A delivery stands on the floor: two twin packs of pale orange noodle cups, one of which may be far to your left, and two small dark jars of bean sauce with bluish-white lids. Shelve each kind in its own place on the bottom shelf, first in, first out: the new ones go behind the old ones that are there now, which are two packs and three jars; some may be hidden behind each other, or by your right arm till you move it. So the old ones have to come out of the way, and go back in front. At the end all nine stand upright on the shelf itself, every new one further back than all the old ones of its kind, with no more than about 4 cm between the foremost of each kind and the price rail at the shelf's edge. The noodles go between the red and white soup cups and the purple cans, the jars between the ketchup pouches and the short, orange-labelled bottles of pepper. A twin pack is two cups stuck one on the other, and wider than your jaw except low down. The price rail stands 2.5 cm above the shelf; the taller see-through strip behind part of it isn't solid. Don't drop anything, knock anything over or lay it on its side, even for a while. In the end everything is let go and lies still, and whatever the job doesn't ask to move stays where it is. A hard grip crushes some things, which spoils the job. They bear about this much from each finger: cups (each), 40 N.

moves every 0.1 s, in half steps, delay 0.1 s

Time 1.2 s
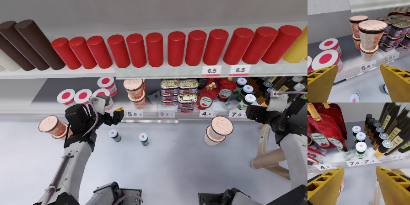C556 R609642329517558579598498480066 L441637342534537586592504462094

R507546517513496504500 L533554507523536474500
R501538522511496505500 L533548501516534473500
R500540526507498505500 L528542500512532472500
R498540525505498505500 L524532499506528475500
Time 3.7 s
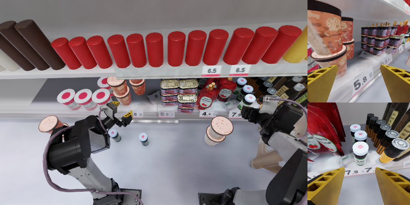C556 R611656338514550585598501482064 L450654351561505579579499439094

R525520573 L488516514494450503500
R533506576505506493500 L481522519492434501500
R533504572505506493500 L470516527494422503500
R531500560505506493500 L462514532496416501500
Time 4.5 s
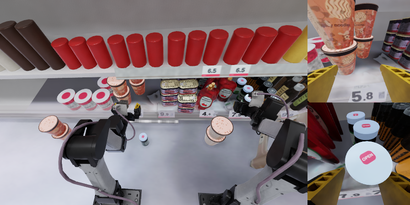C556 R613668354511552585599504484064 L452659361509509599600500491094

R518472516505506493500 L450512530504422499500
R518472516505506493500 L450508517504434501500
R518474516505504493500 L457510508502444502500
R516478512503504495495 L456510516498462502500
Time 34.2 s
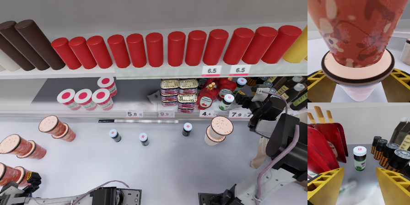C556 R614655364505517598600501494067 L311688270435506576576498565081

R502508514 L502512500
R502514530 L502524500
R501526548 L504534497
R502534558 L504532497
R505532562 L502516498
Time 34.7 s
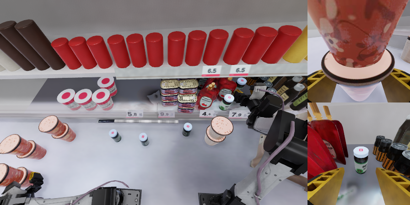C556 R614658370503517598600501497067 L311691270435506576576498565081

R511528561 L502514498
R514518557500506500500 L504514497
R514512555500506500500 L504514497
R513508545500506498500 L504512497
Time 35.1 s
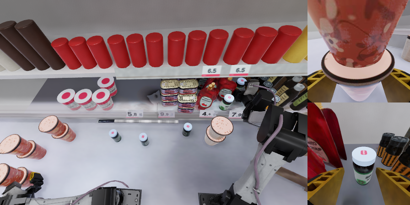C556 R614663381502518598600501498067 L311692270436505576576500565081

R511506537500506498500 L504512497
R509506521500506498500 L504512497501498496514
R509504509500506498500 L504512499501498496513
R510504501500506500500 L514500486502498498508
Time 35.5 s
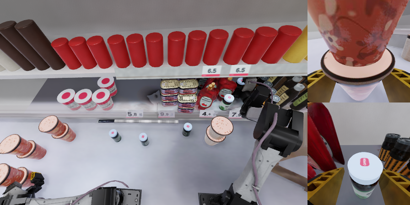C556 R614663387502517598600501498067 L311693270436506576576499565089

R508504501500506500500 L523482474
R508504501500506500495 L542466454
R508502501500506498495 L554448442
R506500499500504498489 L546430453499504504500
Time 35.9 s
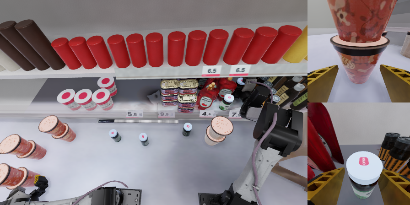C556 R614664387503518598600501497064 L316696263433508574573495568093

R504498499500502498489 L530420469495506511500
R502496500500502500489 L530430498489506506500
R500496500500500500489 L540448514483504496500
R500488500500500500489 L569450541475506494500
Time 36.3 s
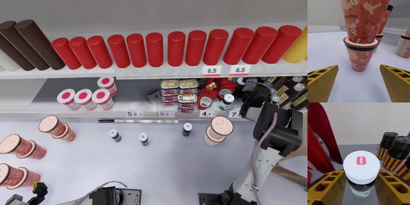C556 R615664387505518598600501495047 L323692257432512572572491569093

R498480500502498500489 L589446558467508495500
R498464500502498500489 L612448579461514498500
R498450500502498500495 L627452595460520500500
R497442492502498500495 L635460598462524501500
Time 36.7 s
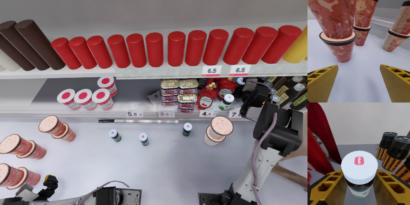C556 R616664387505519598600501495044 L340689266439532572573488567093

R496434486504498497495 L639466597464528501500
R496430474508498497505 L641470593468530501500
R495428462510498497500 L642472590470532502500
R496426446509500495500 L644474588472534504500
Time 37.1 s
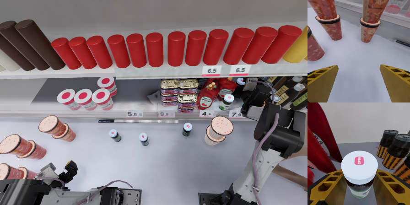C556 R615664385505523597600503495044 L366686283454549574583492556093

R497422436511500494500 L648476584474534504500
R502418429513498494500 L651478577478536503500
R506414426515498492500 L652480573480536503500
R502412429517496491500 L655482564484536502500
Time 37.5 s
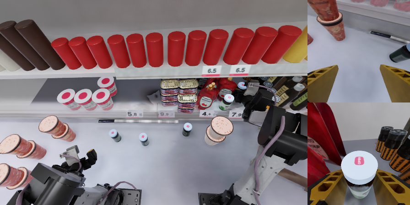C556 R614664376506525597600505493044 L392683299474561575594498535093

R496412430517496489500 L656484556486534500500
R493416438517494489500 L658484546490534499500
R494422444515494490500 L657484538492532499500
R496426456515494490500 L659484525496532501500
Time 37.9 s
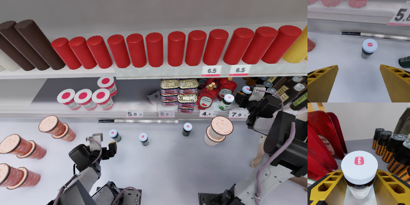C556 R614660366507524597600505492044 L421680310496567574600500506093

R495430464515494490500 L660486515500530500500
R495434477515494490500 L658488503502528498500
R495438482515494490500 L657488495501526496500
R496440486514494488500 L654488486505524495500
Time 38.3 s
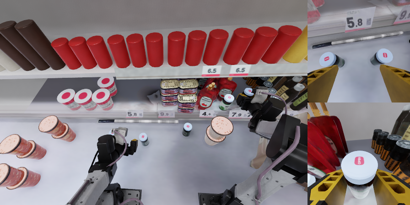C556 R614658362506524597600506492044 L453677314517567572597501477093

R496440486514494488500 L654480486511522494500
R498440488512494488500 L654472486517520491500
R498440488513496490500 L654466486519518489500
R499444490513496490500 L658458485522516485500
